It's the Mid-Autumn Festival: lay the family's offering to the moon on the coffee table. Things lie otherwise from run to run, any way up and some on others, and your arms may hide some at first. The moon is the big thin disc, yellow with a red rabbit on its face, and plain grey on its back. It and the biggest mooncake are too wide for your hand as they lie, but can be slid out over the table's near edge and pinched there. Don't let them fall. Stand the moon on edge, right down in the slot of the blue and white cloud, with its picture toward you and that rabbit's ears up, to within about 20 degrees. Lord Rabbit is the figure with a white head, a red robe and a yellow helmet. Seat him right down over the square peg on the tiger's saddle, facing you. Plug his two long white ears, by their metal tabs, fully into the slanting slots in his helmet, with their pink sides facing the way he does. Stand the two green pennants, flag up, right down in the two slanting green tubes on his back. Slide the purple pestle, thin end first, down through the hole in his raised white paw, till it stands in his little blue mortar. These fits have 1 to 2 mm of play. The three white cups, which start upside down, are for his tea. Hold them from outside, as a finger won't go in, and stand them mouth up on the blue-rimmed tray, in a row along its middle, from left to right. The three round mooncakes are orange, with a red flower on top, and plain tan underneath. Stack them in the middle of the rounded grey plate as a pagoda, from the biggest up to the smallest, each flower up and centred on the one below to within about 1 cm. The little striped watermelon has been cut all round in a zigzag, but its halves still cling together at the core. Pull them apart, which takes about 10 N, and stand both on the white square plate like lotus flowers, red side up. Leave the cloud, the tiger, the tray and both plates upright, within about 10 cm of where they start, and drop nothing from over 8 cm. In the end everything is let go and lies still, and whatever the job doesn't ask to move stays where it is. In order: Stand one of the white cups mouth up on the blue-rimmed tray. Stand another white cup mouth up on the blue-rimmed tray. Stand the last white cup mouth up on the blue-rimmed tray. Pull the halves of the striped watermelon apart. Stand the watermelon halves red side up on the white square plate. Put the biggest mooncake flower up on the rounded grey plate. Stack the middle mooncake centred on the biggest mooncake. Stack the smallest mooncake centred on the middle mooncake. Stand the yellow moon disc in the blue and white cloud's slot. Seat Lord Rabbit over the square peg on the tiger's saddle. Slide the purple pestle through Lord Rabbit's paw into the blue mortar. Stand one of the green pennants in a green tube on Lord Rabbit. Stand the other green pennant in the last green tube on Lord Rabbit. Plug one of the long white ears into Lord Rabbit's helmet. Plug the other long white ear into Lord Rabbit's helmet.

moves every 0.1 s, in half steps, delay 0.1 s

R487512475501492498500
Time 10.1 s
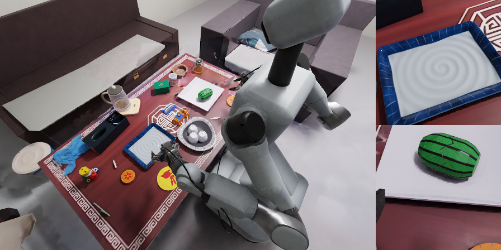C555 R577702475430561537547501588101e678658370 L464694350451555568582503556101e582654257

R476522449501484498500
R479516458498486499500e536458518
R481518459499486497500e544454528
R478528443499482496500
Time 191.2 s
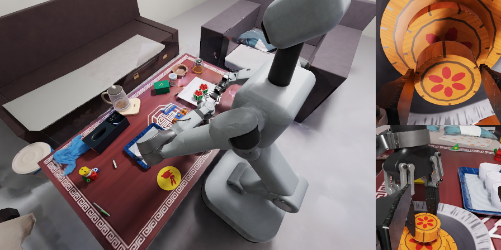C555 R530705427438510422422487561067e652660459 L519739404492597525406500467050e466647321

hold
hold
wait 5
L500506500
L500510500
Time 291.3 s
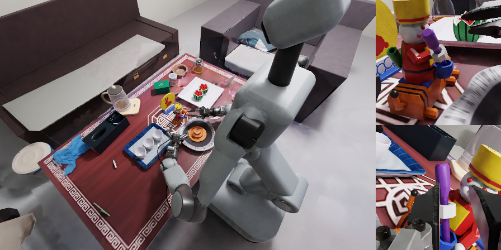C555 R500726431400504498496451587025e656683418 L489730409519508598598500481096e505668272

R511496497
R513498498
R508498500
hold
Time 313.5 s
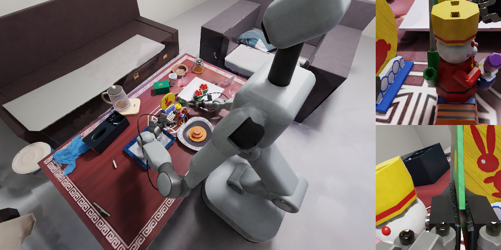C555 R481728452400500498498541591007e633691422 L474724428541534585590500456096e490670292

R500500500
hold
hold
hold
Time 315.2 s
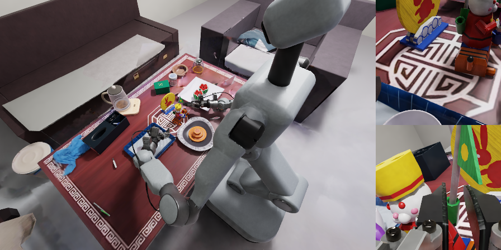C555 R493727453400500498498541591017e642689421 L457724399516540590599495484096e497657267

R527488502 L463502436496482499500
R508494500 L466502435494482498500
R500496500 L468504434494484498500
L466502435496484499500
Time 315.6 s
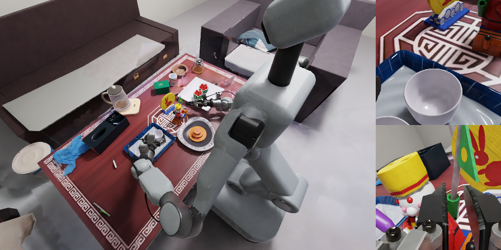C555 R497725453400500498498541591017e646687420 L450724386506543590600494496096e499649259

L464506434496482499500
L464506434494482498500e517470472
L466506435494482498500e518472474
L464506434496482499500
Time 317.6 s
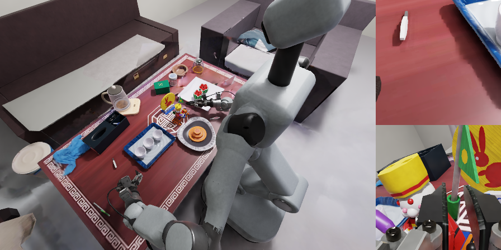C555 R497725453400500498498541591017e646687420 L413734321457557570583494556096e508630245

L463518430496480499500e520522498
L460518433496480499500
L457514435496482501500
L460516433496482501500
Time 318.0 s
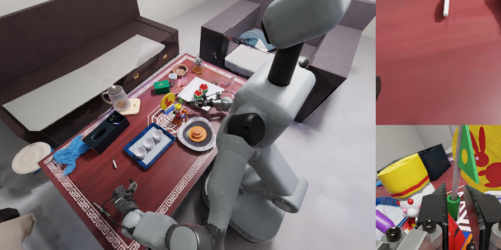C555 R497725453400500498498541591017e646687420 L405737308449559562575495566096e510633245

L465522431496482499500
L464522432496482499500
L478512457496488499500
L477512459496488499500
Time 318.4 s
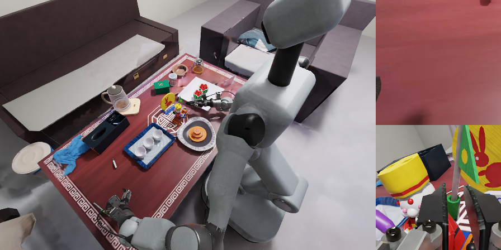C555 R497725453400500498498541591017e646687420 L399741297443561555567497574096e511636246

L470516447496484499500e506524506
L465518437496482499500e506530508
L475510459500488500500
L478506468499492502500
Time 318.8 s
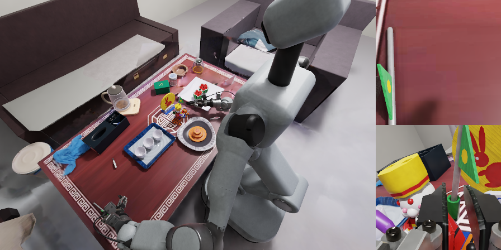C555 R497725453400500498498541591017e646687420 L393743287439563548560498580096e511640247

L485512468498492499500
L485512466498490499500
L485508472498492499500
L490510478498494499500
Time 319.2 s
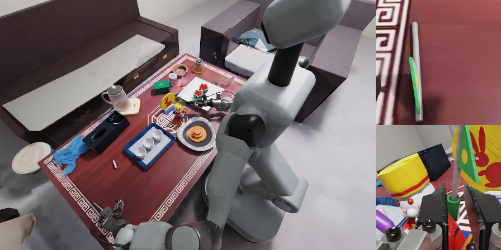C555 R497725453400500498498541591017e646687420 L391745282437564544556499583096e510642248

L491506482
L495506484498496499500
L496506486
L495506488500496500500
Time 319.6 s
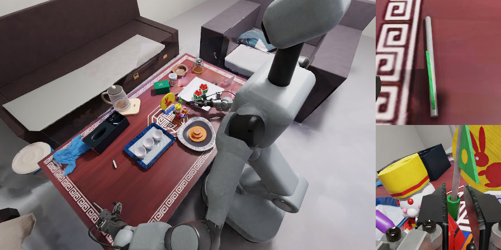C555 R497725453400500498498541591017e646687420 L389746279436564542554499584096e510643249

L495506488
L496506486500496500500
L497504491
L500504494
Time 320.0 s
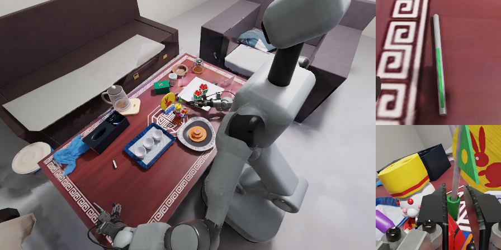C555 R497725453400500498498541591017e646687420 L388747278435564541553499585096e510644250

L501502496
L501502496
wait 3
L498504499500500500491
L493508502500500500491
L489508507500500500493
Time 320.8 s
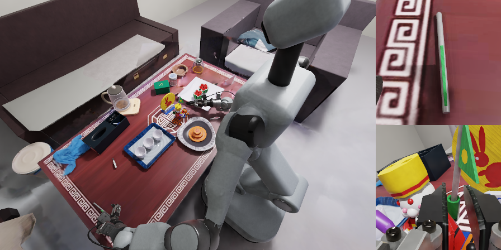C555 R497725453400500498498541591017e646687420 L387748277435564541553500585089e509644250

L489506507500500500485
L490506505500500500487
L490508505500500500491
L491508508500500500484
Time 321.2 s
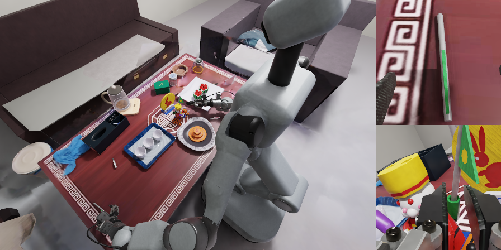C555 R497725453400500498498541591017e646687420 L385749278435564540552500585075e508647252

L491506508500500500486
L490506505500500500490
L490508505500500500484
L490508505500500500486
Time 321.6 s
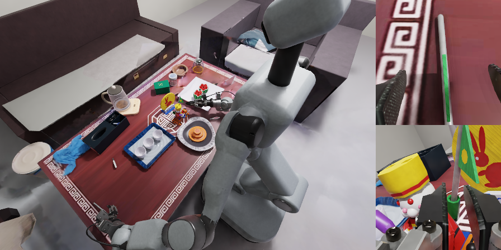C555 R497725453400500498498541591017e646687420 L384750279435564540552500585057e507649254

L489508507500500500491
L489506507502500501484
L491506508503500499486
L490508505500500500491
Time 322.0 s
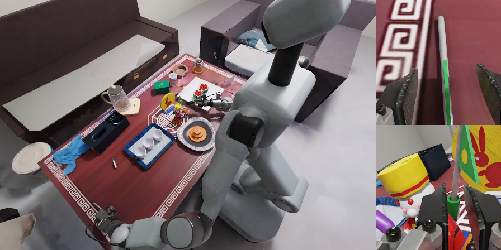C555 R497725453400500498498541591017e646687420 L382752280435564540552499585038e505651256

L488506505500500500492
L489506507500500500494
L490506505
L489508507
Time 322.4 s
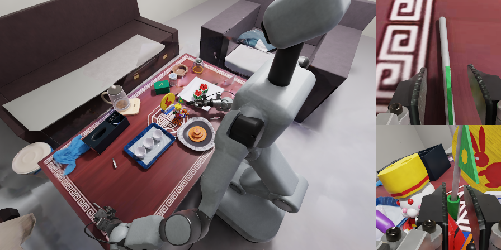C555 R497725453400500498498541591017e646687420 L380753281435564540552500585030e504653259

L492508506
L489506507
L494504505
L494504505
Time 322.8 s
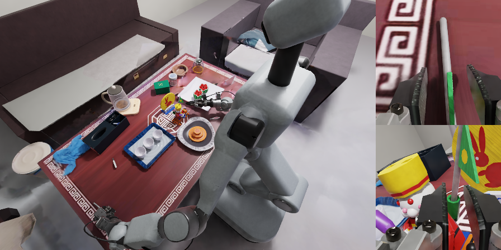C555 R497725453400500498498541591017e646687420 L378755282435564540552500585030e502655261

L492508504
L491508508
L494506505
L497504503
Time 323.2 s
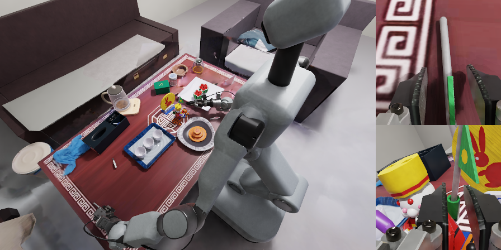C555 R497725453400500498498541591017e646687420 L377757283435565540552500585030e501656263

L499504502
L499504504
L499504502
L499506502
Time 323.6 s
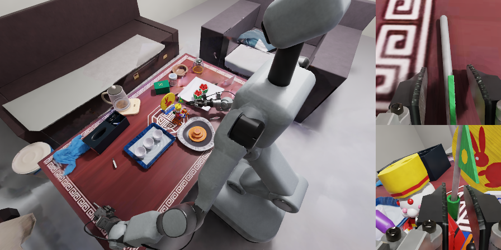C555 R497725453400500498498541591017e646687420 L377757283435564540552500585030e501657264

L501508503
L500500500
L500500500
hold
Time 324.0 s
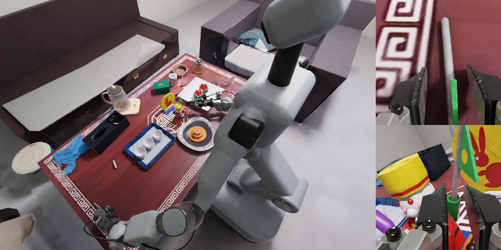C555 R497725453400500498498541591017e646687420 L377757283434564540552500586030e500657264

hold
hold
L500500500500500500470
L500500500500500500470
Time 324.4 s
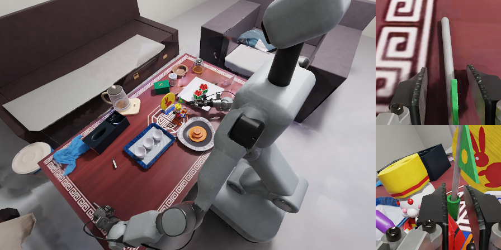C555 R497725453400500498498541591017e646687420 L377757283435564540552500585019e500657264

L500500500500500500481
L500500500500500500494
L500500500500500500494
L500500500500500500494
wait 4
R501498498503502497505 L500482500
R499498496504502495505 L501464503
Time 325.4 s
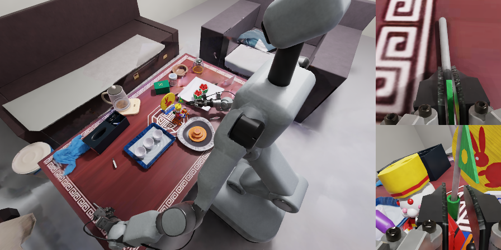C555 R497725453400501499499541591018e647687420 L377757283435565540552499586006e501656263

R499494491502502494508 L501444517503496497494
R498496493502504492506 L506440535505494491494
R499496491504502495508 L511448560506494487494
R500496492504502495506 L514458571509492484494
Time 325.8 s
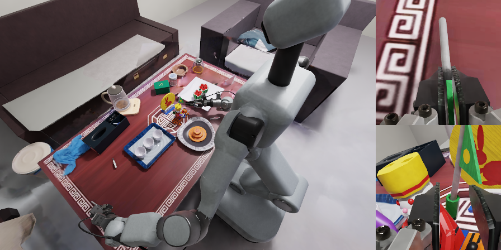C555 R496724452400504501502539592027e648686419 L378747287437568537546494588006e503649256

R500498494502502494500 L514468571509492484494
R499496491502502494507 L510468568509490484494
R498498493504502495506 L511466572510488482494
R500498492502502494500 L510466570509490484494
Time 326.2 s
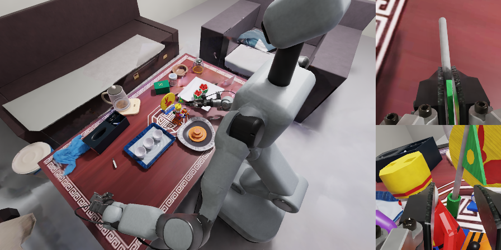C555 R496724451400508502505538592035e650686419 L381742300444574536536483592006e504646254

R500498494502502494507 L510464570509490484494
R499496491504502495506 L509464572510488482494
R498498493504502495500 L507464573511490485494
R500498492502502494507 L509466572511490485494e481492509
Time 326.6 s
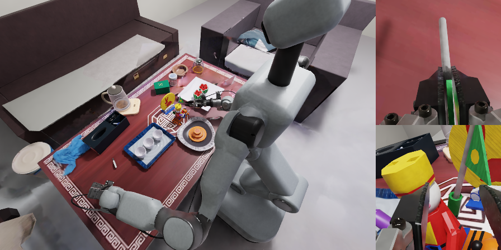C555 R496724450401511504508536593041e651685418 L384737313452580536525473593006e502646255

R500498494502502492506 L512466571512488483494e476488509
R500496492504502495500 L512470564507490483494
R499494491504502495508 L515472567508490481494
R499498491502502492507 L517470572510488480494e476500518
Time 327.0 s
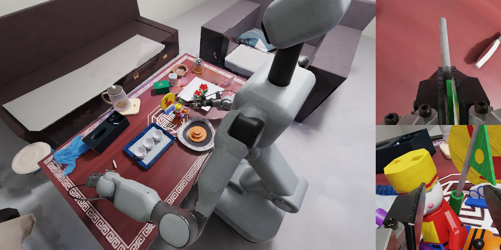C555 R496724449401515506511534593049e652685417 L388732325460584537512465593006e499646258

R498494493502502494505 L511470566511488485494e471486512
R500496494504502495508 L511472560507488485494
R500498492504504493507 L519476567508488480494
R499496491504502495505 L517474568512490483494e473496519
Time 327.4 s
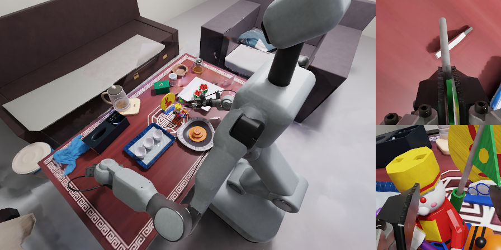C555 R496723448402520509515532594058e653684417 L392728338469587539496458591006e494647262

R497494489502502494508 L515474561509488484494e472486516
R498496493502504492507 L520476558508488481494
R499494491504502495500 L517478560509490484494
R499494491504502495508 L520478558510488482494
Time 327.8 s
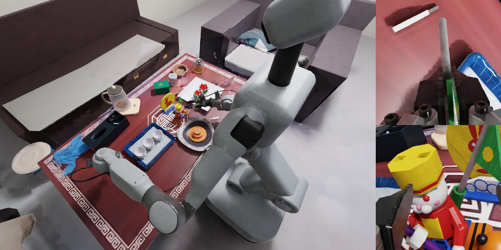C555 R495722447403523510517530594066e654684416 L396724349477588542483454587006e489648266

R499496491502504492507 L524478564511486478494e476498524
R499494491502502494505 L518480556509488484494e478494518
R499494491504502495508 L521482548505488483494
R500496494504504493507 L530482559509486478494
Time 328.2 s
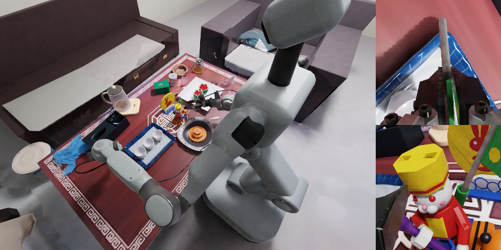C555 R495722446405528513521527594074e654684415 L401721360486588545467453582006e486649271

R499494489504504495505 L523482555509490484494
R497494489504502495508 L522486551509488484494
R499496489502502492507 L530484558511484478494e502542540
R498494493502504494505 L528486551510488482494e505544539
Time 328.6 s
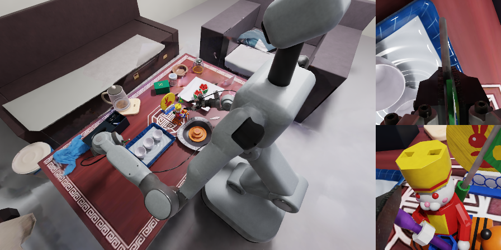C555 R495722444406532515524525594084e654685414 L408718371494587549453454575006e485654277

R498492493503504497507 L526482552512488483494
R499494491504504493506 L531482556511484478494
R500494494502502494500 L527486548510488482494
R497490491503502497500 L532488545510488482494e511540539
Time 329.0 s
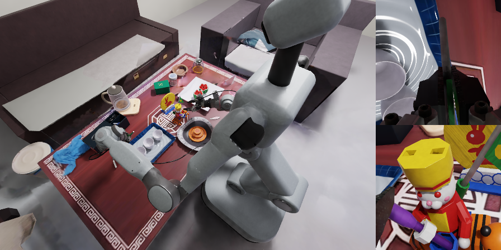C555 R494721443408535518527523594090e654685413 L414716381501584555440456567006e485661284

R500496494504504493500 L538486552511484478494e517548545
R499494491502502494500 L533490548510488482494
R498492493504502495507 L533490542510488482494
R497494495504504493507e491506482 L541488550511486478494
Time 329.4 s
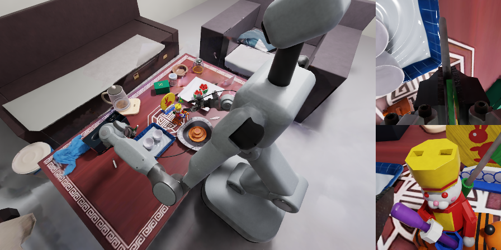C555 R494721442410539520530519594092e653686411 L421714390506579560428462558006e488668291

R496492492504504495505e493506483 L538494541508490481494e520536538
R499492496504504495500 L538496539508488481494e527542540
R500494494504504493500 L543492549511484476494
R498492493504502495500 L537494536510488482494
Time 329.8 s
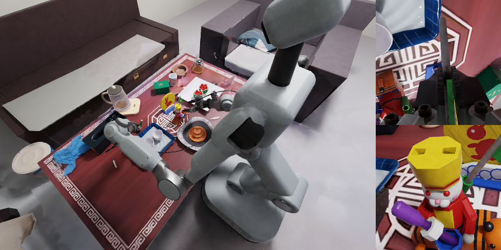C555 R494721441413543524533516593097e651687409 L430714399512574566418471548006e492674297

R498490493502502494500 L539496535510488482494
R499492496504504493500 L547496544511484478494e541540536
R495488494503504497500 L543500538508488481494e540538540
R498492493504504495500 L543496536510488480494
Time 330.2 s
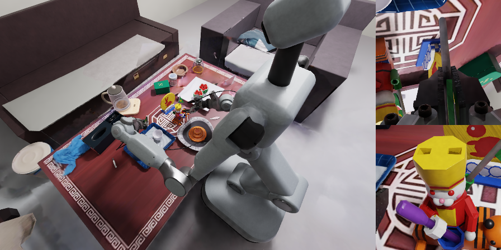C555 R494720439415546525535513593097e650688408 L439714407516568571410480539006e498680302

R499494496504504493500e492502512 L545496539511484478494
R498490493e494500521 L542500534508488481494
R499490496504502495500 L544500533508488481494e548532536
R499494496505504491500 L548498540511484478494e560536542
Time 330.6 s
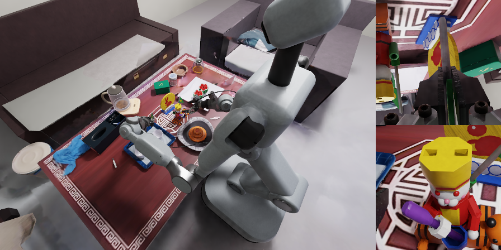C555 R494720438418549528538510592097e648688409 L446714414517562577405490529006e506686307

R495490494504504495500 L548498536510488480494
R497490495503502497500e492502519 L541500529510488482494
R500494494504504493500e490502526 L547500538511484478494
R499492496506502494500 L547504531508488480494
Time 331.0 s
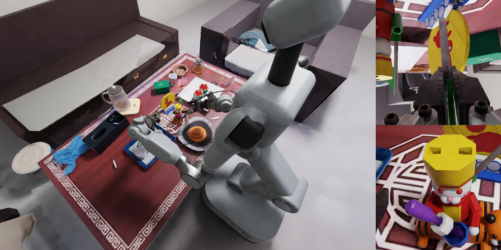C555 R493719438421553532541506591097e645689410 L457714422518553583402504519006e516691313

R497490491503502497500 L544502528508490481494
R499492497504504495500 L539502529508486481494
R497492495504502495500e487502523 L545504531508488481494e561516527
R498492499e493498537 L528502517505492489494
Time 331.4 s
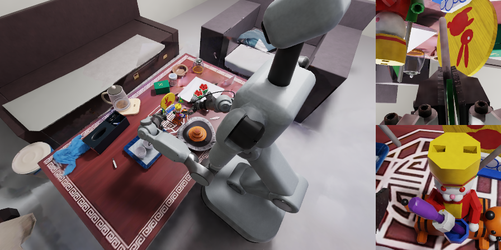C555 R493718436423555533542504591097e643690411 L466715429518546587402516512006e526694317

R500492500505500497500 L517506514504494493494
R501492498 L511512512504496495494
R501492498503502499500 L515514513502496494494
R502494501e491498531 L512514510
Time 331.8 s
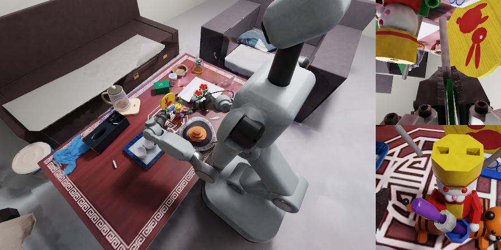C555 R493718435424556534542502591097e642690415 L469717432517544588402519510006e532695320

R500494500503502499500e491496541 L510510507501498496494
R499494502 L508508507
R499494497503500499500 L506508506501498496494
R502496501 L508506507
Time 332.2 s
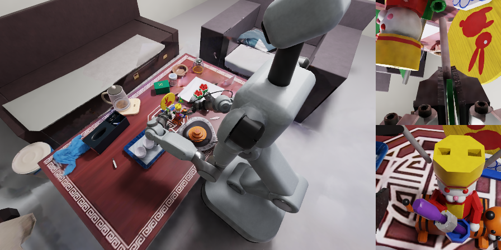C555 R493718435425556535543501590097e640689420 L470719433517543589403521509006e534695321

R501496503501502498500e490494539 L509506505501498496494
Re488492546 L507506504
R496494499 L504504501
hold
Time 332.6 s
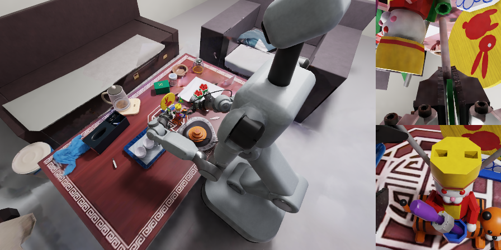C555 R492717435425556536543500590097e640689423 L471720434517543589403522508006e535695322

R503504499
R502502501
hold
hold
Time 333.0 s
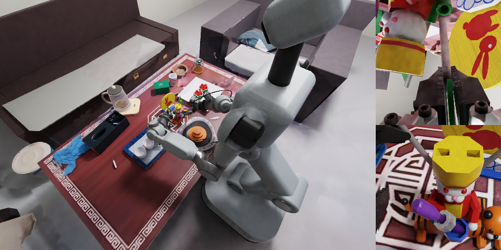C555 R493717435426557536543500590097e639689424 L472720434517542589403522508006e535695322

hold
hold
hold
L499504502
L499510504502498501494
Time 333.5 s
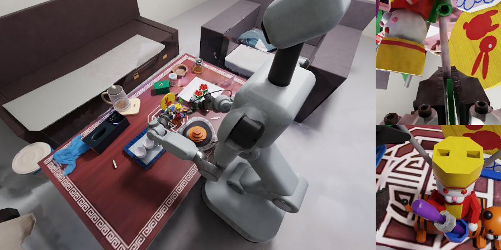C555 R493717435426557536543500590097e639689424 L472720434517542589403522508006e536695322

L501510503
L502510501
L499510504501500503494
L499508504
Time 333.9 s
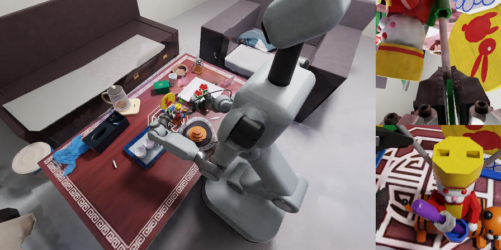C555 R493717435426557536543500590097e639689424 L471722435516541590402521508007e537696322

L501506503
L502506501
L501506503
L503508503
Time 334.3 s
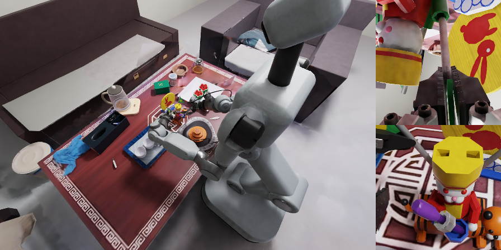C555 R493717435426557536543500590097e639689424 L472723435516541590402521507007e537696322

L503506503
L503506503
L503508503
L503510503
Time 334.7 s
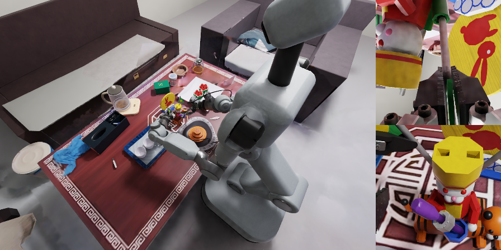C555 R493717435426557536543500590097e639689424 L472723436516541590402521508007e537696323

L503512503
L503514505
L503512505
L503512505
